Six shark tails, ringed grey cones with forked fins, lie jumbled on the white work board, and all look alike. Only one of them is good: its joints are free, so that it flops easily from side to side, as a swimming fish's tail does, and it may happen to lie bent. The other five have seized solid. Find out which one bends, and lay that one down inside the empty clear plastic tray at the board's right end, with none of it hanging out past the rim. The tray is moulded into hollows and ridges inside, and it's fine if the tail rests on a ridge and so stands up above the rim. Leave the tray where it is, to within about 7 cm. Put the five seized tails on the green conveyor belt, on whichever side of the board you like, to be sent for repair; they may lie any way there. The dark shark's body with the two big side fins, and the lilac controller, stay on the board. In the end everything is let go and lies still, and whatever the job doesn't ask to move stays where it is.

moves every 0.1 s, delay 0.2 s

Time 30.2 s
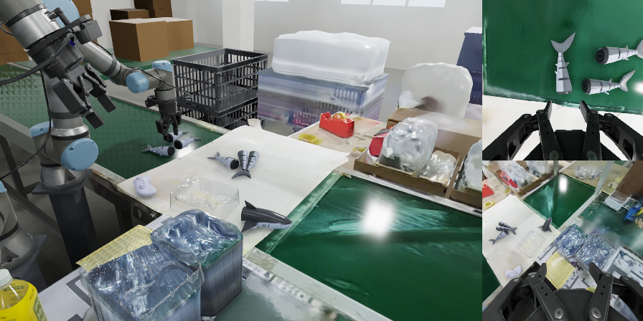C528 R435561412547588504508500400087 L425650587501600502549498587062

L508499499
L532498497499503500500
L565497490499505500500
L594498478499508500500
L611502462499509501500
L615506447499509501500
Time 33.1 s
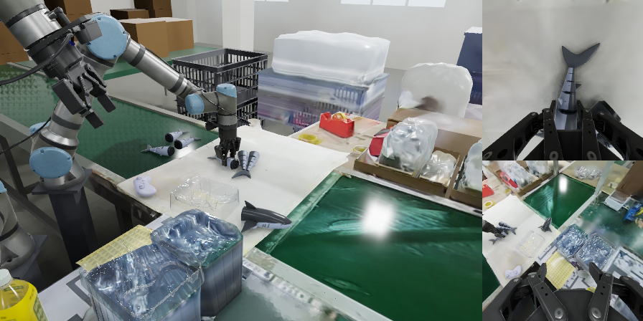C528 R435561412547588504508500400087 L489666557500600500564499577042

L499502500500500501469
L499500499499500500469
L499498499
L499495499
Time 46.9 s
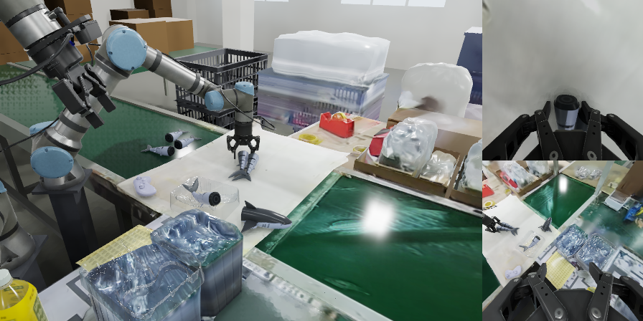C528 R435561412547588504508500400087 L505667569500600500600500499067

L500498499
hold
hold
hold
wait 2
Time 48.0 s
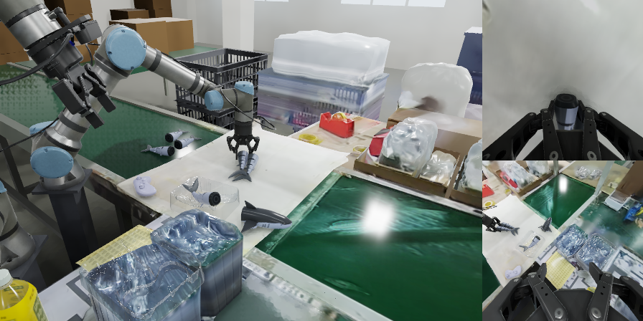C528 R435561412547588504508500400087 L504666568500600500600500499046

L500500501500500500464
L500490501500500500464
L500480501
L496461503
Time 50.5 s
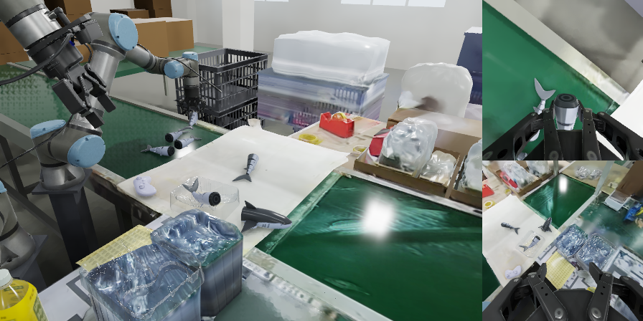C528 R435561412547588504508500400087 L432654661501600502600499499046

L403512551
L440509528
L474505510
L494503501
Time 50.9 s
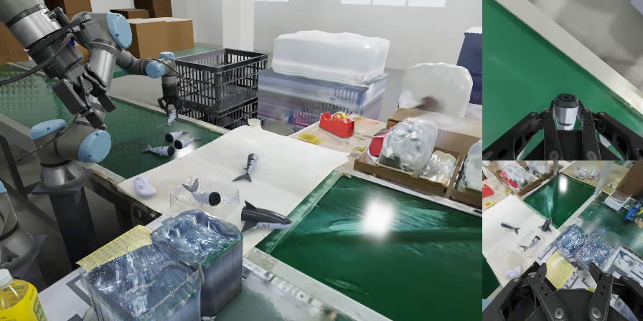C528 R435561412547588504508500400087 L405657676501600502600499499046

hold
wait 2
L500507500
L500512500
L500516500
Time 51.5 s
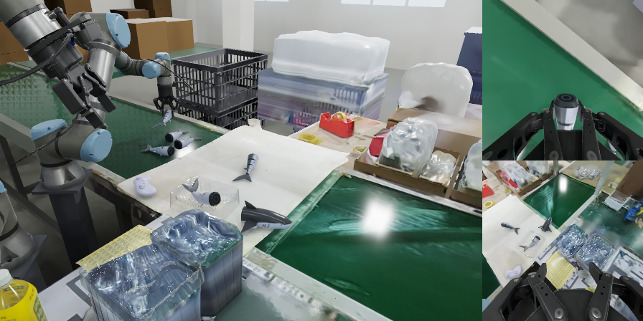C528 R435561412547588504508500400087 L404658677501600502600499499046

L500516499
L500516499
L500516499
L500514500
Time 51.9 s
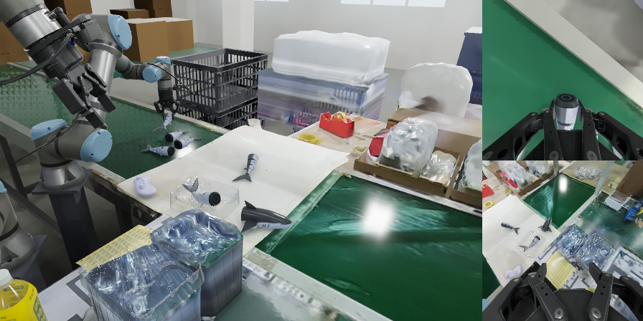C528 R435561412547588504508500400087 L404664677501600502600499499046

L500512500
L500507500501500501522
L500504500501500501522
L500501500500500500522
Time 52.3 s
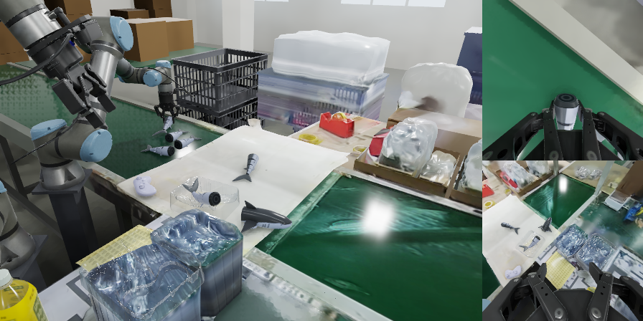C528 R435561412547588504508500400087 L404668677501600502600499499046

L500500500500500500516
L500491500
L500482500
L504468496499501499500
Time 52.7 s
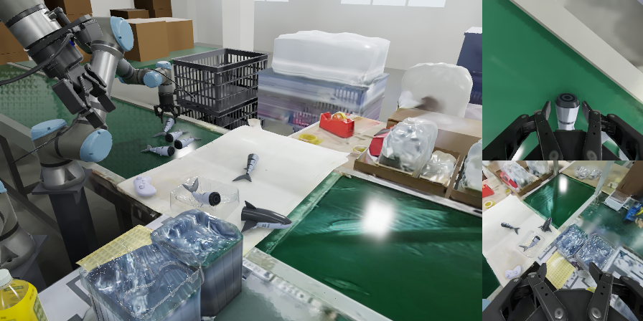C528 R435561412547588504508500400087 L403668677500600503600500499068

L508460493500503499500
L514459487500506500500
L518463483500508500500
L513478488499506500500
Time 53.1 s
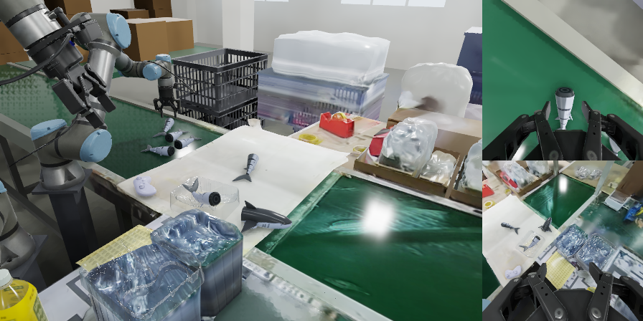C528 R435561412547588504508500400087 L406656674500600502600500495068

L506489495
hold
hold
hold
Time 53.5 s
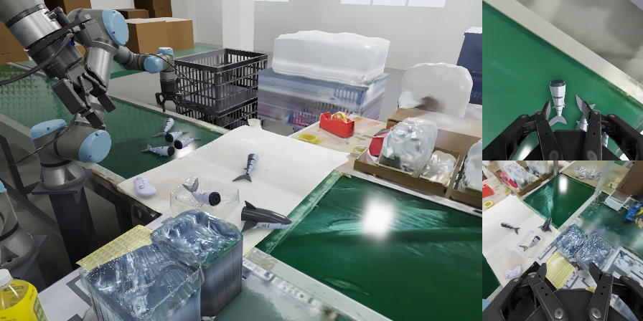C528 R435561412547588504508500400087 L409650671500600502600500490068

L507500497
L528500490
L557500477500502500500
L585501461500503500500
L606502442500505500500
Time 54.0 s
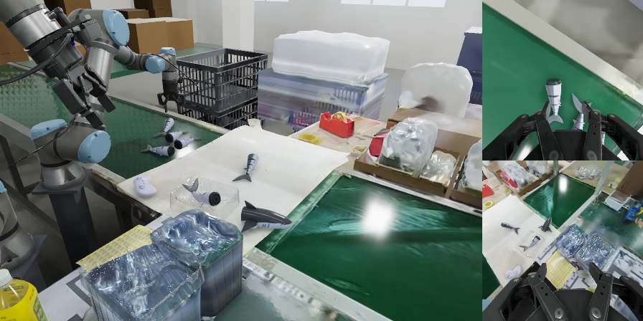C528 R435561412547588504508500400087 L418650668500600502599500490068

L619503424499505500500
L626503406499505500500
L580502435499503500500
L577502425500503500500
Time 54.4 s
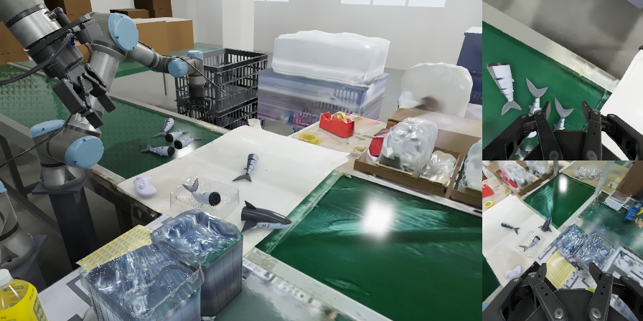C528 R435561412547588504508500400087 L464651638500600501598500483068

L582503406499504500500
L573502416500504500500
L561502414499504500500
L559503403500504500500
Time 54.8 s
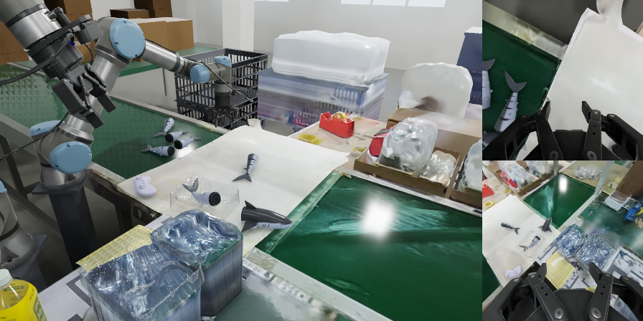C528 R435561412547588504508500400087 L489652610501600500598500478068

L571504372499505500500
L551503390500504501500
L535502413
L520502445
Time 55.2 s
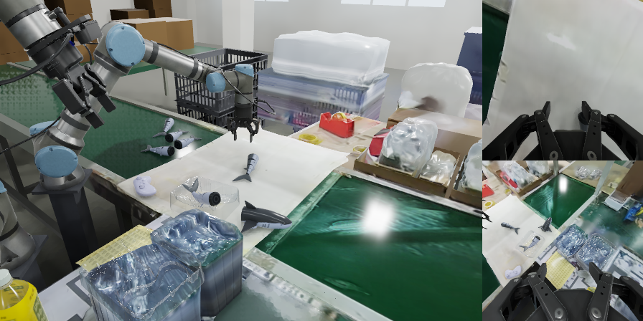C528 R435561412547588504508500400087 L509652573500600500596500473068

L508501477
L502501495
hold
hold
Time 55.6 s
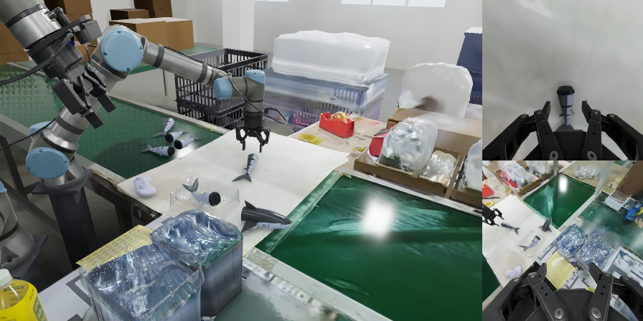C528 R435561412547588504508500400087 L514653559500600500596500472068

hold
L501506500
L501511499
L501515499
L500516499
L499516499
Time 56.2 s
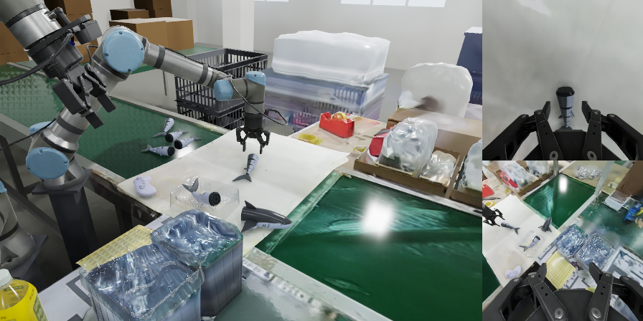C528 R435561412547588504508500400087 L514656559500600500596500472068

L499516499
L499516499
L500516500
L500514500499500500492
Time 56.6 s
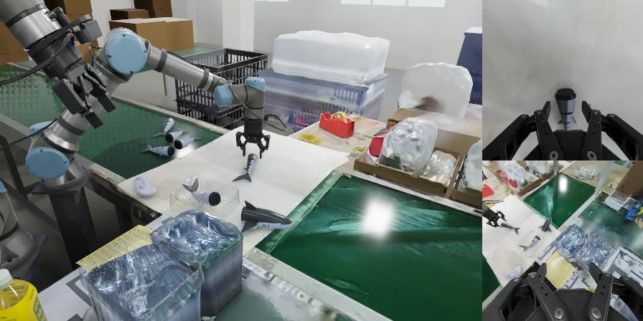C528 R435561412547588504508500400087 L514661559500600500596500472068

L499513499499500500492
L499508499500500500460
L499505500500500500460
L500501500500500500460
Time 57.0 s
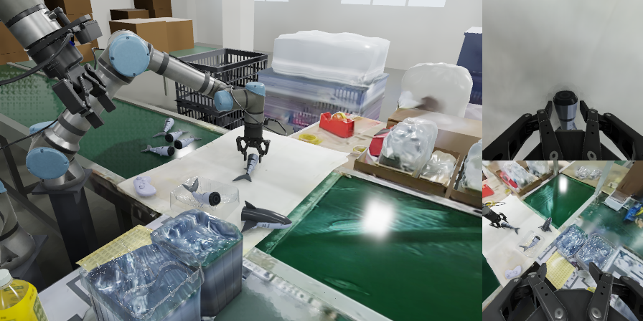C528 R435561412547588504508500400087 L514665559500600500596500472060

L499502500500500500465
L499492500500500500465
L499483500500500500465
L499464500
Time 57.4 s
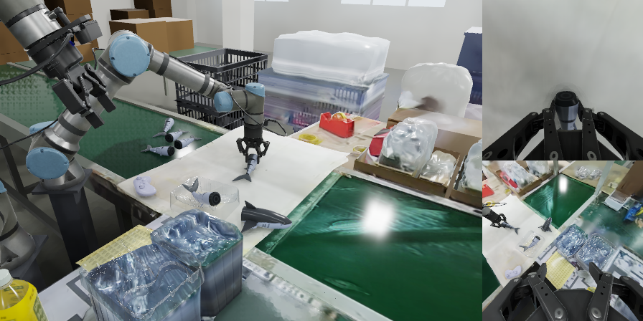C528 R435561412547588504508500400087 L514665559500600500596500472046

L501452501
L501448501
L501453500
L501470500
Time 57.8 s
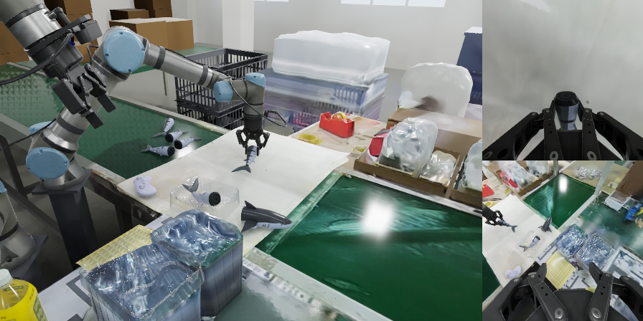C528 R435561412547588504508500400087 L514651559500600500596500473046

L501486500
L500498500
L500498500
L500498500
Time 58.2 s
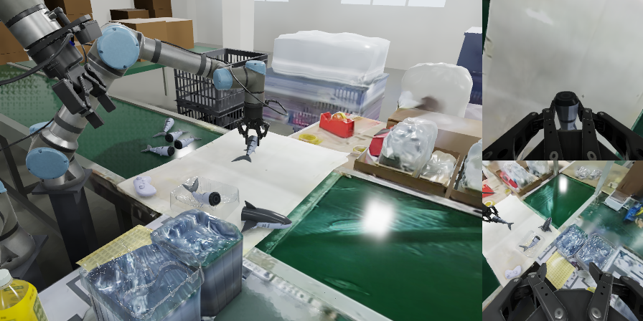C528 R435561412547588504508500400087 L514644559500600500596500473046

hold
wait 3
L496500508
L483501529
L462504559500498500490
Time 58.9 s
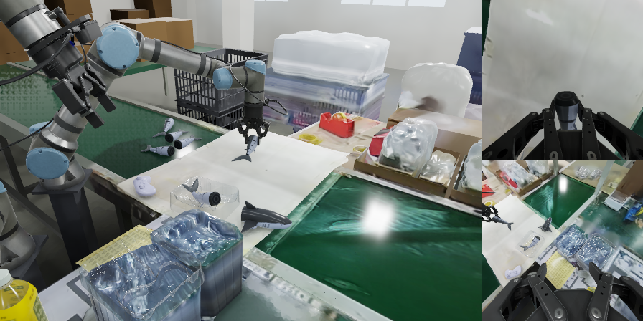C528 R435561412547588504508500400087 L514644560500600500596500472046

L438506585500497500490
L413508601500496500490
L391510605500496499490
L424507568
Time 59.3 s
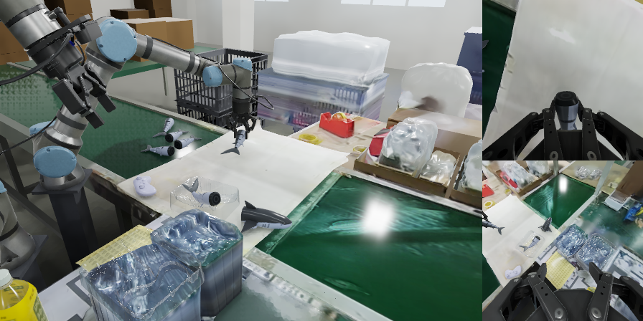C528 R435561412547588504508500400087 L494646587500600500597500475046

L413509561500497499490
L392511560500497499490
L403510551499497500490
L404510537500497499490
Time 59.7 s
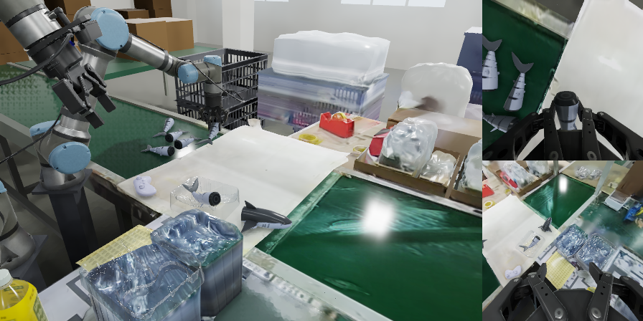C528 R435561412547588504508500400087 L458650614501600500598498480046

L390514528500496499490
L402512523500496499490
L412511509500497500490
L410513500500497500490
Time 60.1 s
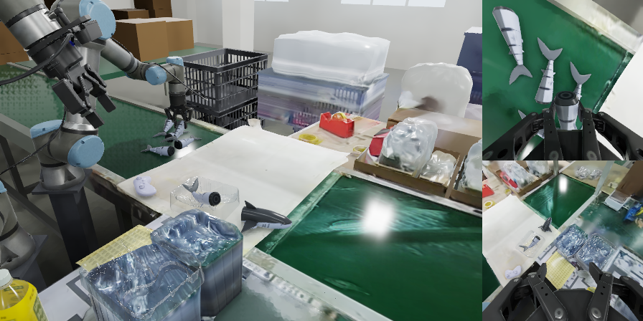C528 R435561412547588504508500400087 L419654626503600499599497484046

L387517493500496500490
L412514486501497499490
L437511484
L462507488500498500490
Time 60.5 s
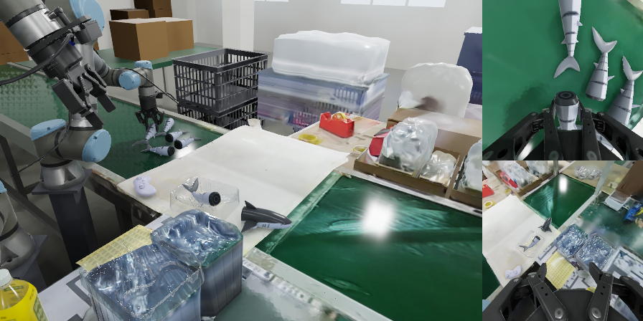C528 R435561412547588504508500400087 L387659624503600500599497488045

L484503495
L496501499
hold
hold
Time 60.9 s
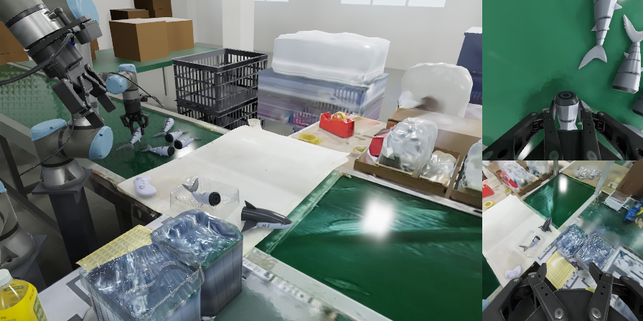C528 R435561412547588504508500400087 L377660621503600500599497489045

hold
L500506499
L500511500
L500515500
L500514500
L500513500
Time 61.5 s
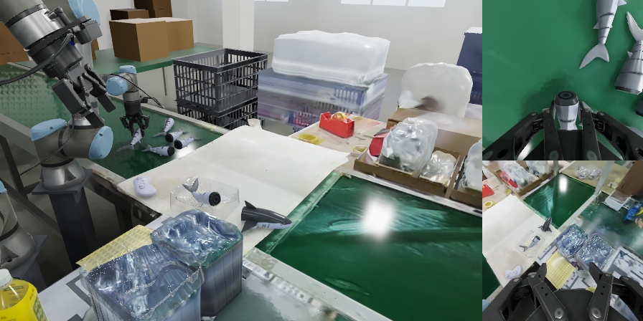C528 R435561412547588504508500400087 L377663621503600500599497490045

L500511500
L500507500500501500529
L500503500500501500529
L500501500500500500529
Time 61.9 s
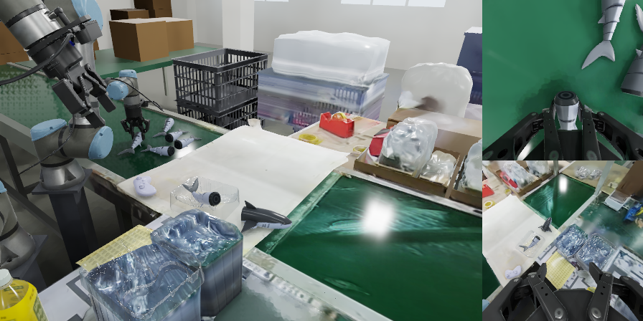C528 R435561412547588504508500400087 L377667621503600500599497490045

L500500500500500500522
L500487500500500500509
L500473500
L500452501501500500514
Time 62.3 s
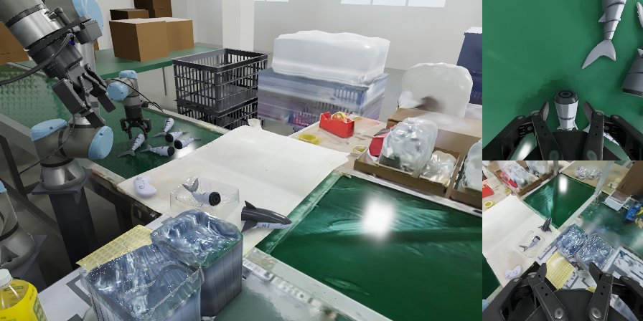C528 R435561412547588504508500400087 L377667620503600499599497489074

L500443501501500500514
L500438501501500500514
L500441501
L500463501
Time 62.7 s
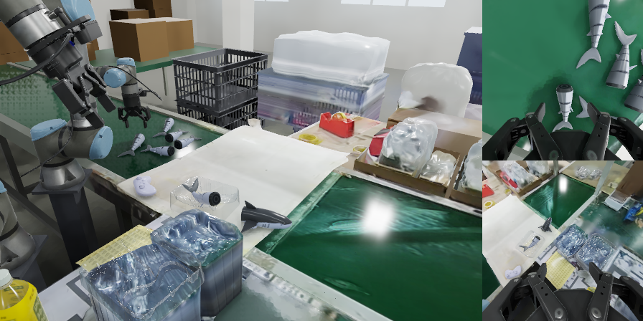C528 R435561412547588504508500400087 L377648621503600500599497489088

L500484501
hold
hold
hold
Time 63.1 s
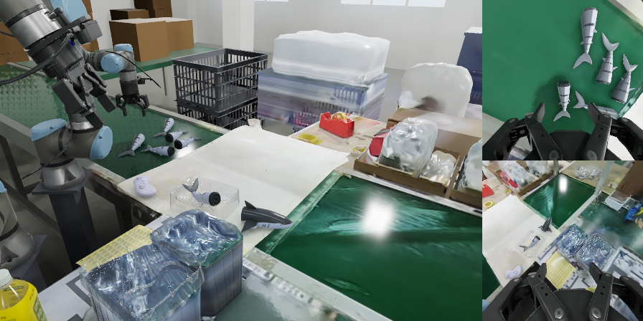C528 R435561412547588504508500400087 L377639621503600500599497489088

hold
hold
hold
hold
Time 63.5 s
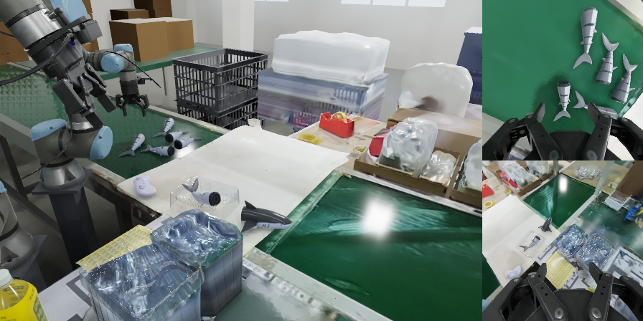C528 R435561412547588504508500400087 L377639621503600500599497489088

hold
hold
hold
hold
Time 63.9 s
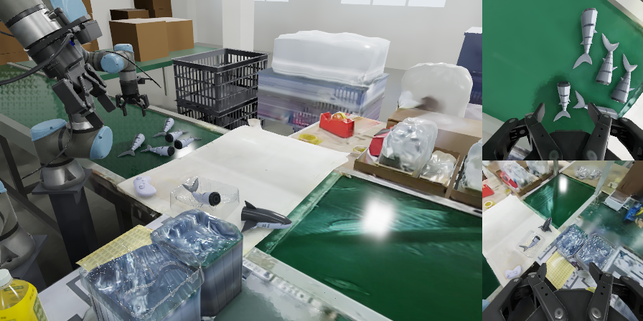C528 R435561412547588504508500400087 L377639621503600500599497489088

hold
